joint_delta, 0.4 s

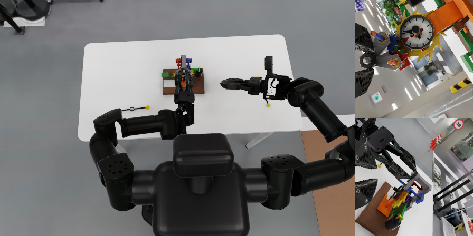R joints -38 -72 45 -105 -91 34 33, 456 -152 242, 28 89 -35, 67 -44 -59, 17. L joints -53 30 -91 -108 -137 -23 -80, 540 25 205, 100 0 -1, 0 86 51, 27. Camera -24 57 1250, 30 0 -95, -2 -100 -1

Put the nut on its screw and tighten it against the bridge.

R500500500500500500500501 L501497503501500498499515
